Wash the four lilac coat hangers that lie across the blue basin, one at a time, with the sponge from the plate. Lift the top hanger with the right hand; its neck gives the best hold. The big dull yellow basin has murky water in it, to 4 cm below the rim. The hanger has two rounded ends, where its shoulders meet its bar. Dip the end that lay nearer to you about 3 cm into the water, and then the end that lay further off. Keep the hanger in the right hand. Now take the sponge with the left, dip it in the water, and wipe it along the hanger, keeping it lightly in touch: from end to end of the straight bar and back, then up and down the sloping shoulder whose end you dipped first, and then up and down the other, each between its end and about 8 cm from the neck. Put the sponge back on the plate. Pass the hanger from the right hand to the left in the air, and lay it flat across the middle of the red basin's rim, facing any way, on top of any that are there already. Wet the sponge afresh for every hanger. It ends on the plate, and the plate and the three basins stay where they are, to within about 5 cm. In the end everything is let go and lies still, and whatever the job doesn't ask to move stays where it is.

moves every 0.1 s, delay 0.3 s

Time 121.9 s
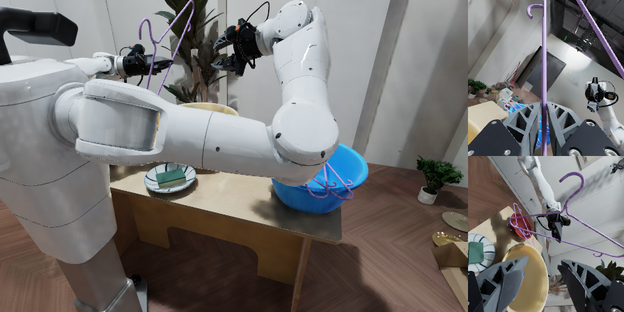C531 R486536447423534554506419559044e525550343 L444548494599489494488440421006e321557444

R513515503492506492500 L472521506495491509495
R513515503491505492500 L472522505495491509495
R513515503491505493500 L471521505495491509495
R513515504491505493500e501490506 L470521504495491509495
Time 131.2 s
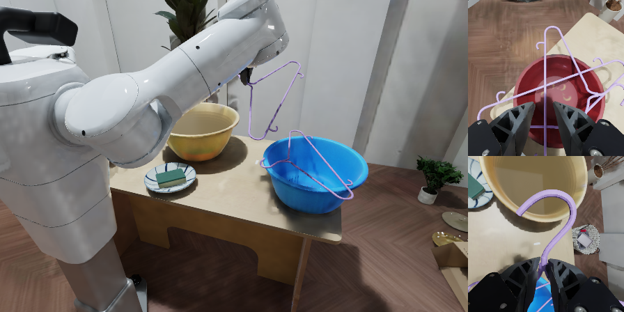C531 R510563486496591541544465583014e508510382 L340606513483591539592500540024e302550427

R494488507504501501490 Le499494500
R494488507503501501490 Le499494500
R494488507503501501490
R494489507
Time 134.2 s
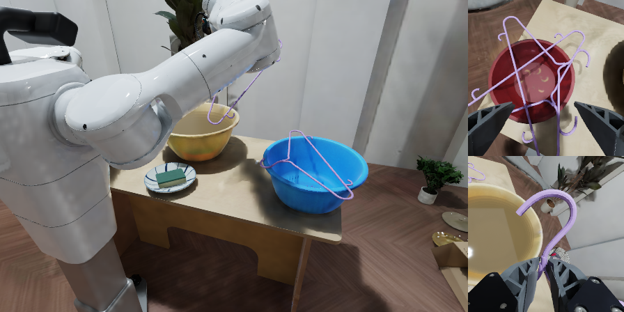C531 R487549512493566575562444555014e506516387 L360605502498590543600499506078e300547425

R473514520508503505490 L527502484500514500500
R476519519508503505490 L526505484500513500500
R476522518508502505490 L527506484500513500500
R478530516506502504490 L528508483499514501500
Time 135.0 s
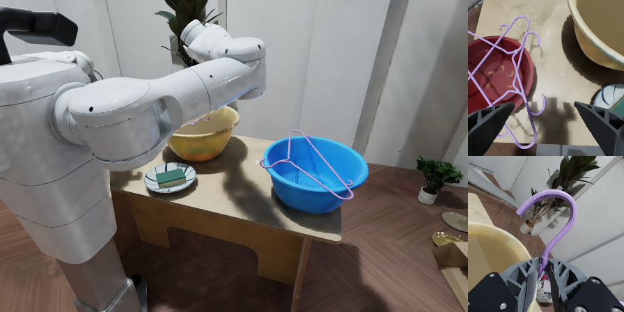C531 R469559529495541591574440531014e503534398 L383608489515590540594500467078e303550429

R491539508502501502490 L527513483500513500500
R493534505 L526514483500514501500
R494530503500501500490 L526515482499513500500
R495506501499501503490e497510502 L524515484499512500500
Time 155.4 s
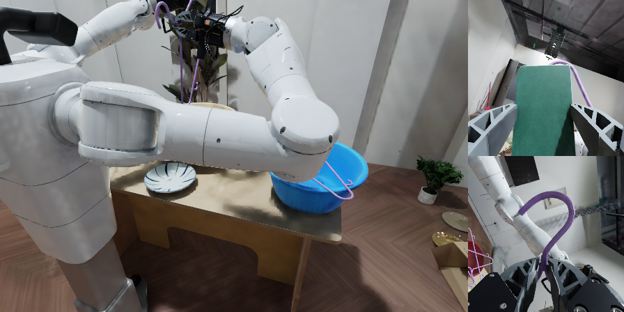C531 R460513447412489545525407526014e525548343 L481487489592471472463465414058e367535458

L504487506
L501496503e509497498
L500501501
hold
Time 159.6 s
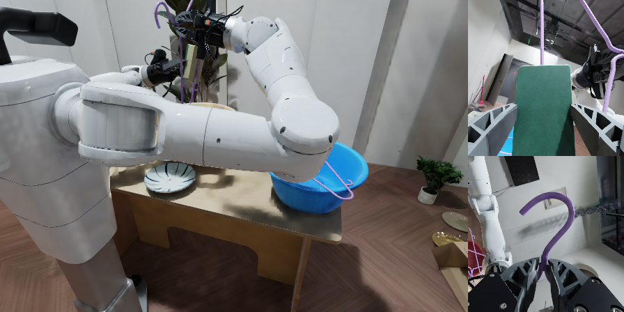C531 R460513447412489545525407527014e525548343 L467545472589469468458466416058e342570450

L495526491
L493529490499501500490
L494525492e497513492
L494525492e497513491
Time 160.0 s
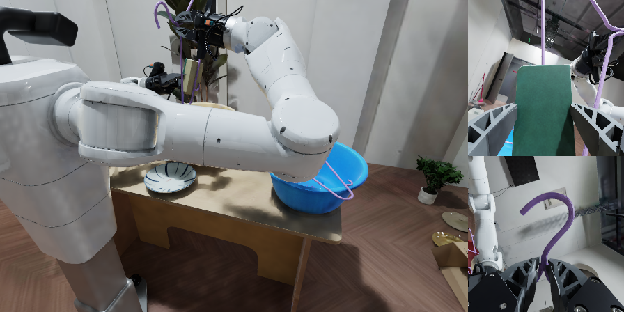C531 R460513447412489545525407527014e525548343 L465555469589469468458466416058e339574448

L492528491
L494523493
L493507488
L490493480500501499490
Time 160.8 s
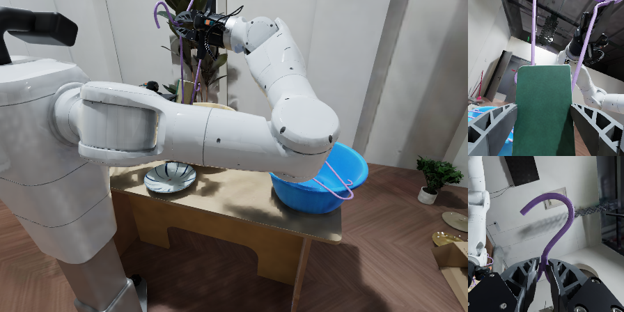C531 R460513447412489545525407527014e525548343 L458567458589469467457465417058e332578442

L502469498e501498502
L502468498e502498502
L502468498
L502469497
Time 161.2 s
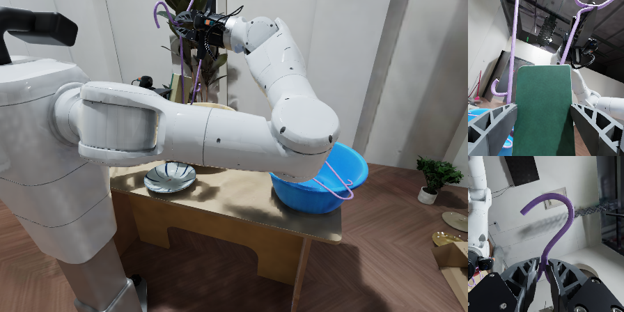C531 R460513447412489545525407527014e525548343 L457559454589469467457464417058e328576441

L502468498501501499490
L502468498
L502468498
L502468497
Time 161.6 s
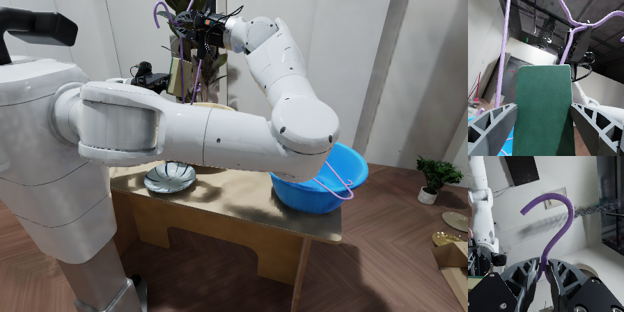C531 R460513447412489545525407527014e525548343 L458549454589469467456464418058e328575442

L502468497
L502468497
L500494498500501498490
L498521499e501513494
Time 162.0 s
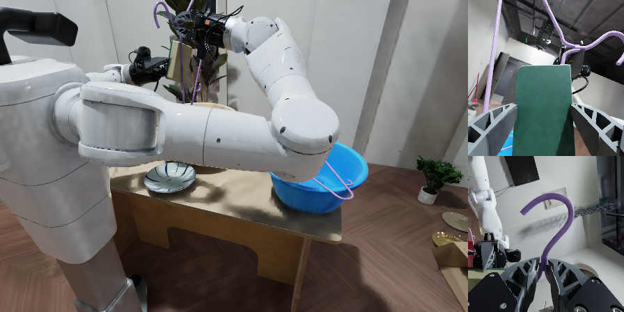C531 R460513447412489545525407527014e525548343 L459536453589469466456464418058e329573444

L499529501
L499528502
L498531501500501500490
L499529501
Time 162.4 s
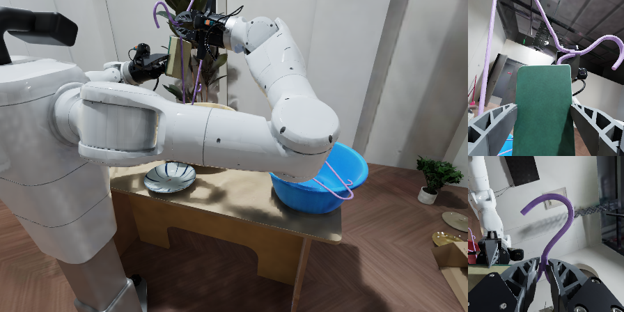C531 R460514447412489545525407527014e525548343 L459538453588467465455466418058e330573444

L500529501
L499528501499501500490
L499529501
L500517501
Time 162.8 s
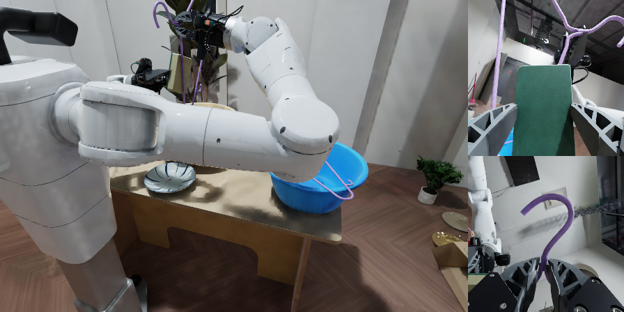C531 R460514447412489545525407527014e525548343 L458548453588467465454466418058e330577442

L500514501e503508496
L499513501e503508496
L499513501
L499510501
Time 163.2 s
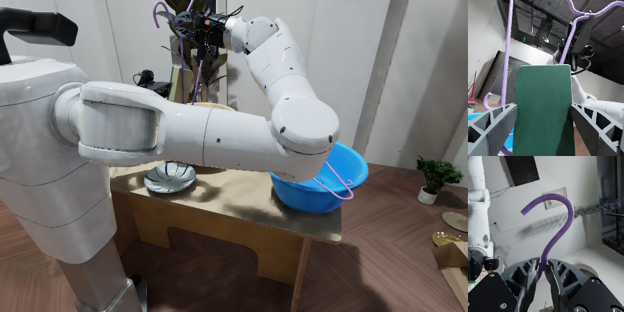C531 R460513447412489545525407527014e525548343 L458557454587467464453465419058e330579440

L499509500500501499490
L500509501
L500509501
L500508500
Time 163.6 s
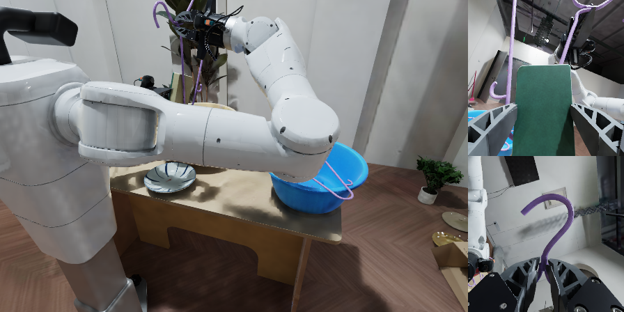C531 R460513447412489545525407526014e525548343 L457562454587467463453465419058e331582439

L500507500
L500504500
hold
hold
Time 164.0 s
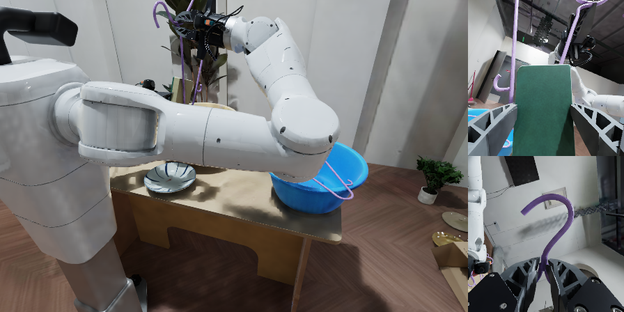C531 R460513447412489545525407526014e525548343 L457565454587467463452465419058e331582439

hold
L499488507
L498475513499502500490
L499458519
L502451521501501498490
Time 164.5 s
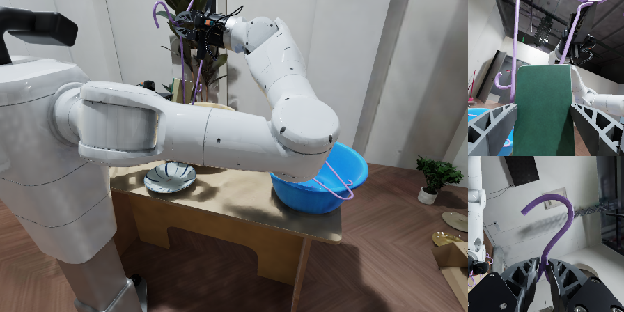C531 R460513447412489545525407526014e525548343 L457565454587467463452464420058e332582440

L507446520
L511446518
L512444516
L512444516e525487515
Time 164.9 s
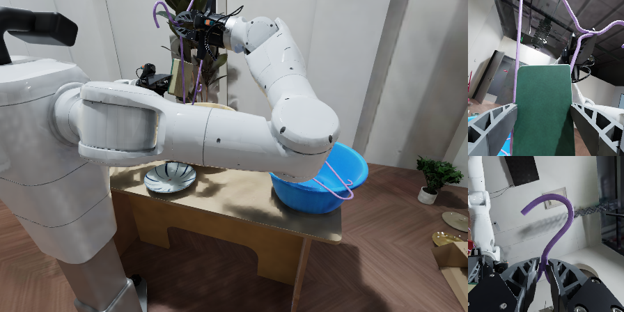C531 R460513447412489545525407526014e525548343 L458548462586466461450464421058e336577444

L512445516e527486514
L511444516500500499490
L511444516
L512444516
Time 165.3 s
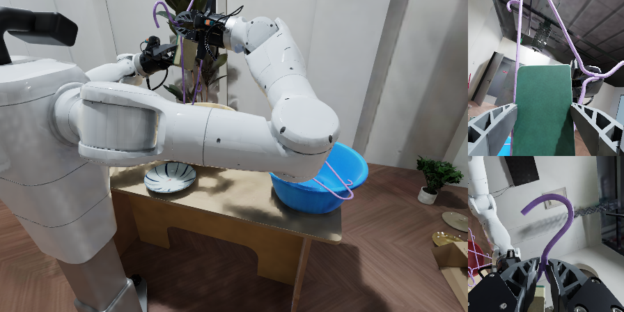C531 R460513447412489545525407526014e525548343 L464527468586466461450464421058e345571450

L512444516
L512444516
L513444516501500499490e535466507
L513445515e536462504
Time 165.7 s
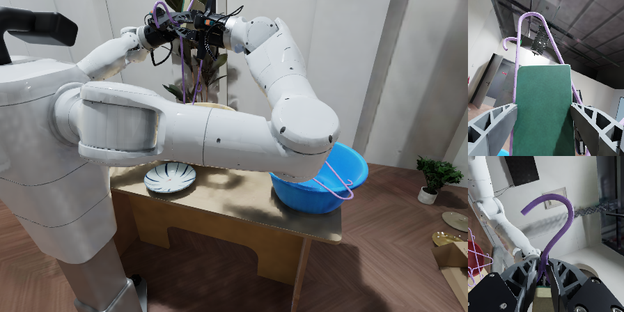C531 R460513447412489545525407526014e525548343 L469506474585466461450464422058e356561455

L515448511
L517452509
L517464504500501499490
L514472503
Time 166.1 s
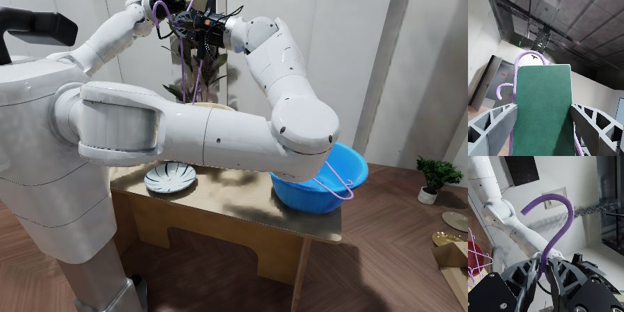C531 R460513447412489545525407526014e525548343 L475486480585465461449464422058e369547457

L502498494
L490516484
L488520485
L489520483
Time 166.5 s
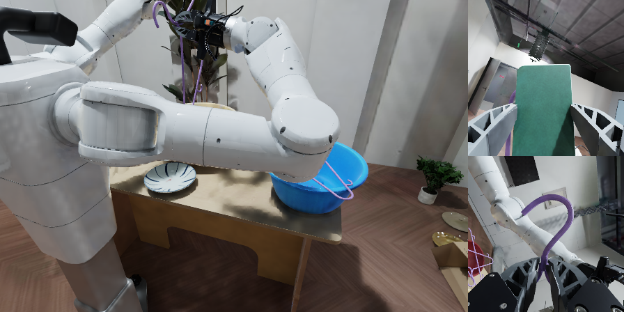C531 R460513447412489545525407527014e525548343 L480476480585465460448465422058e377538456

L487522480
L488519484
L488519483
L486522480
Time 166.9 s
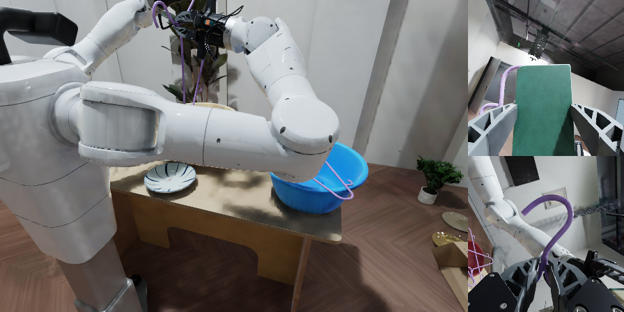C531 R460513447412489545525407527014e525548343 L476484474585465460449465422058e369548458

L489520484
L489520484
L487523481
L490520484
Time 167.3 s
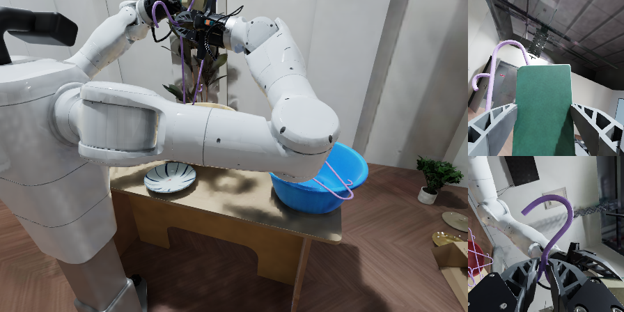C531 R460513447412489545525407527014e525548343 L471494467585465460448465422058e360559456

L500501497
L508484509
L511477515500501500490
L511477515
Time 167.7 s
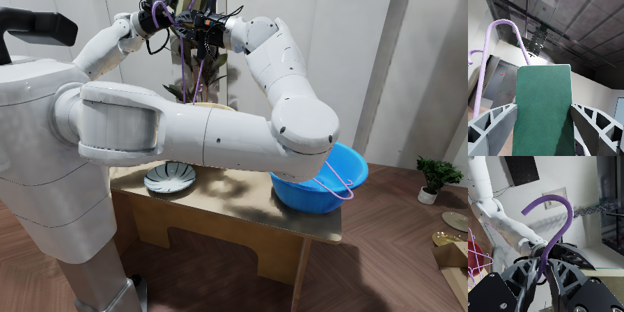C531 R460513447412489545525407527014e525548343 L468500463585465460448464422058e356564455

L512477516
L512477515500501499490
L512477515
L512478516
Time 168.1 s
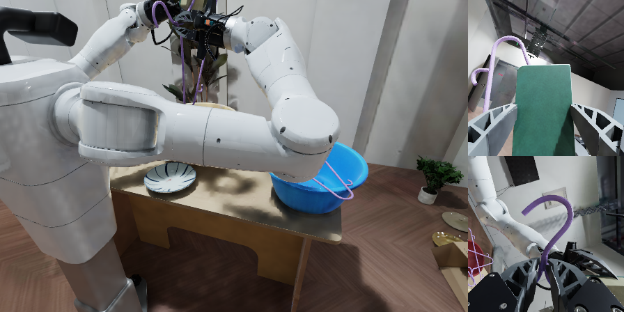C531 R460513447412489545525407527014e525548343 L472492468584465459447464423058e362558457

L512477516
L512477516
L511477515500501500490
L511477516
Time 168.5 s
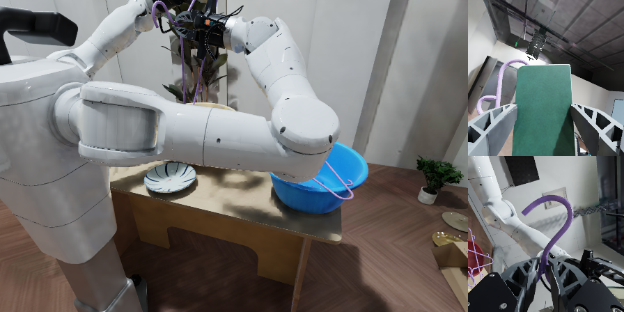C531 R460513447412489545525407527014e525548343 L477484474583464458446465424058e371548457

L507485511
L502494504
hold
hold
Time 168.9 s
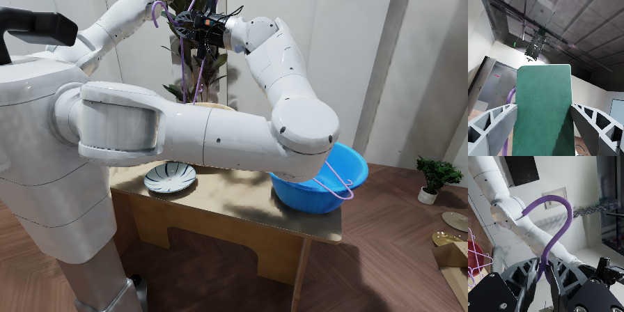C531 R460513447412489545525407527014e525548343 L481476480583464457445465424058e380536456

hold
hold
L490508507
L479516514
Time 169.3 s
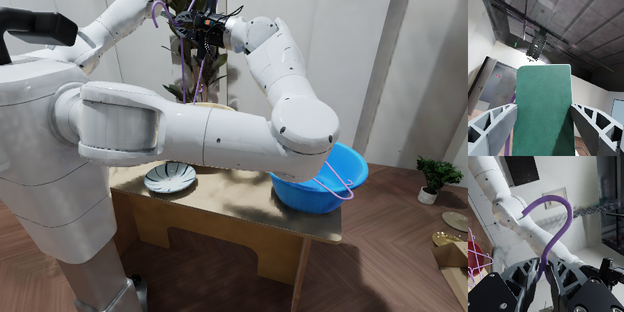C531 R460513447412489545525407527014e525548343 L482475480583464457445465424058e380535455

L478519518
L480523512500499503490
L481528509501498505490
L481529508502498505490
L486531500502498507490
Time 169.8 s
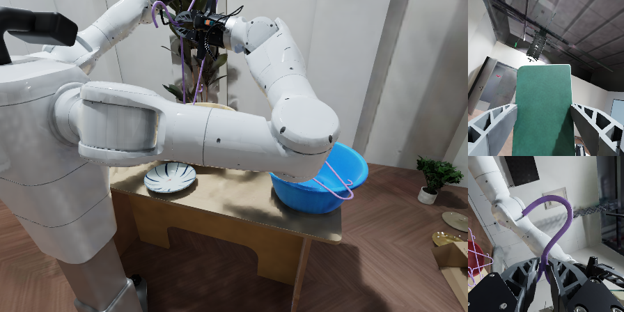C531 R460513447412489545525407527014e525548343 L474482486583465458446464424058e374538457

L489534493503497509490
L490534490503497510490
L490533489503497510490
L490533489504497510490
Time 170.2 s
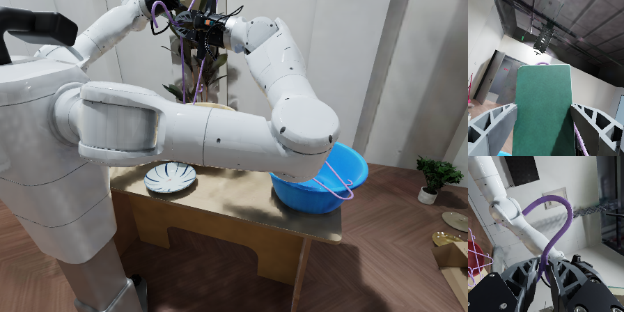C531 R460513447412489545525407527014e525548343 L468493487588473460452462421058e365544458

L490532489503497509490
L491533489503497510490
L491535489503497510490e471501495
L491533489504497510490e471498494
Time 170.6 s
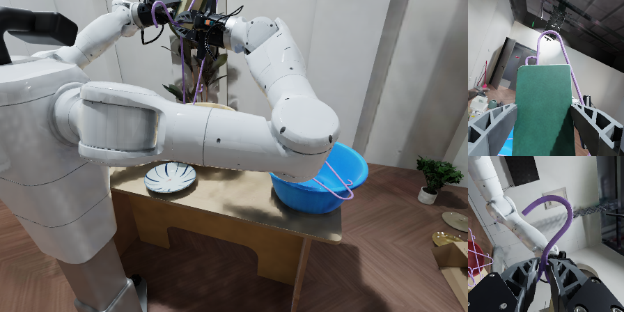C531 R460513447412489545525407527014e525548343 L463508484593490465464459416058e352550457

L492536490504497511490
L491534488503497511490
L491535490503497510490
L491534489503497510490
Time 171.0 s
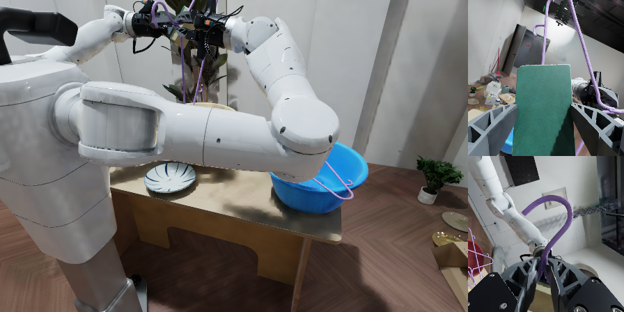C531 R460513447412489545525407527014e525548343 L460521480595505469474459413058e342552455

L491536489503497511490e478495492
L491534488503497510490e478492492
L491534490504497510490
L491534489504497511490
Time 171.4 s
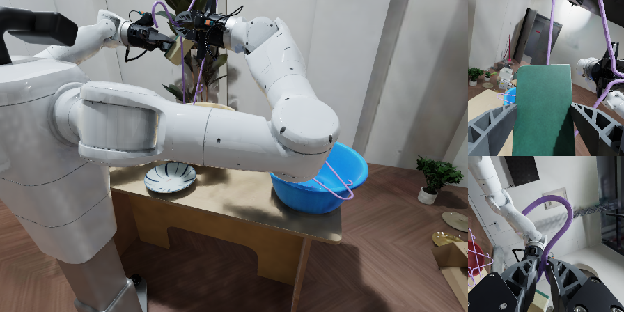C531 R460513447412489545525407527014e525548343 L456534477595518474483459410058e335553453

L491534490503497511490
L491533489503497510490
L491534489503497510490e486493492
L491534488503497510490e486491493
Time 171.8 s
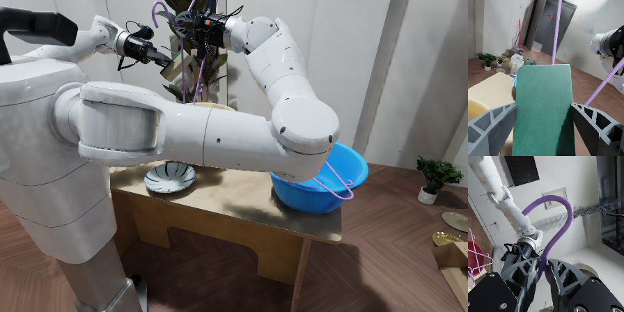C531 R460513447412489545525407527014e525548343 L452549473592535481495462408058e326551449

L490534490503497510490
L490533489503497510490
L491533489503497510490
L491533488503498510490
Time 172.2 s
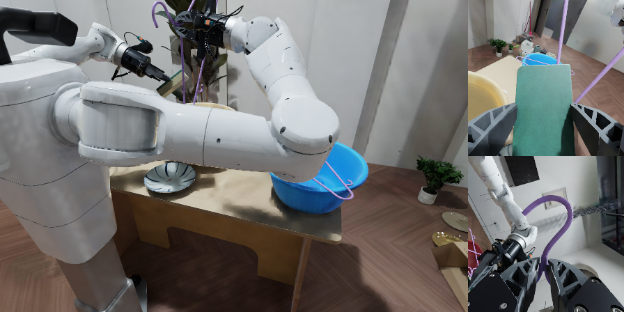C531 R460513447412489545525407527014e525548343 L449561470587547487504466406058e322550446

L490534489502497510490
L490534489502497510490e495493497
L491535489503497511490e497492499
L491534491504497511490
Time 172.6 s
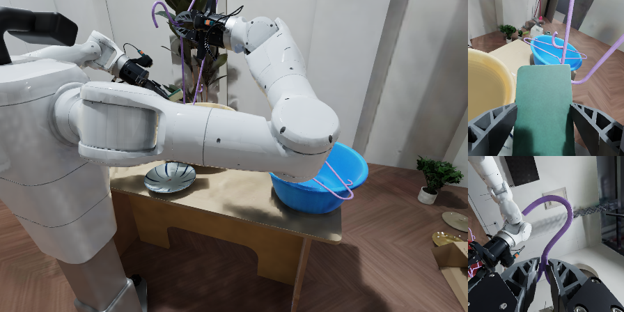C531 R460513447412489545525407527014e525548343 L445575466580560494514471405058e319550445

L492533490503498510490
L493534491502498509490
L494536491502498509490
L495536493502497508490
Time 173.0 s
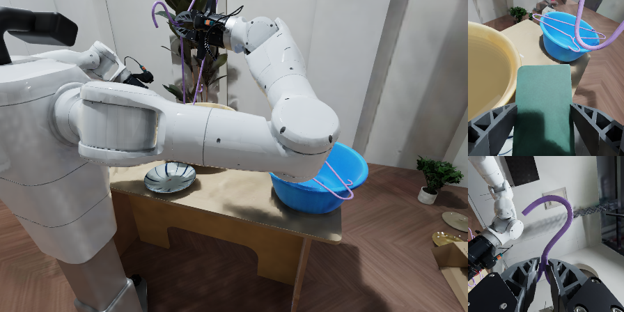C531 R460513447412489545525407527014e525548343 L440590463569572502524480405058e318549444

L496536494502498508490e508499506
L497536495501498508490e510498507
L497535498502498508490
L498535501502498507490
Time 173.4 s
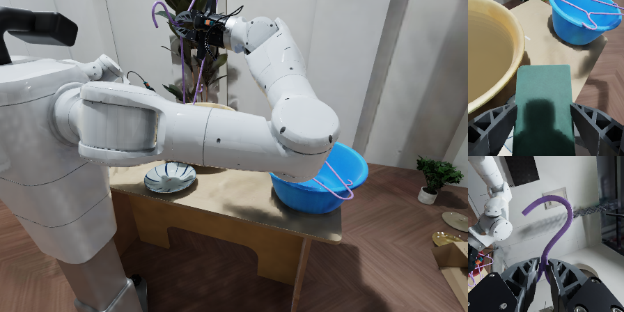C531 R460513447412489545525407527014e525548343 L438603461561579507529485406058e320551445

L499537501501498506490
L500537502501498506490
L500537503501498506490
L501537503501498506490e518505508
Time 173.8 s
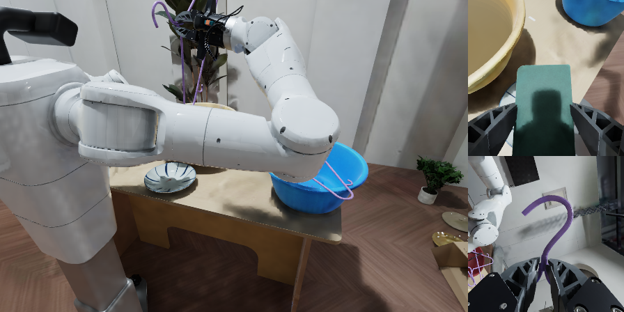C531 R460513447412489545525407527014e525548343 L437617461552585511533492406058e325552448

L500537503501498506490e518505508
L500536504502498505490
L500533504502498504490
L499524501500499503490
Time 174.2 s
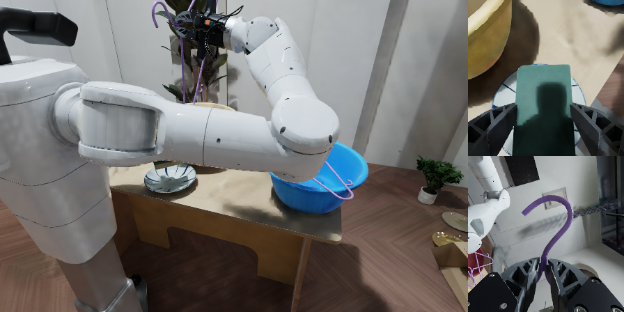C531 R460513447412489545525407527014e525548343 L437633462544589514537497407058e332556451

L500518501
L501517501
L500517499500500501490
L499514500
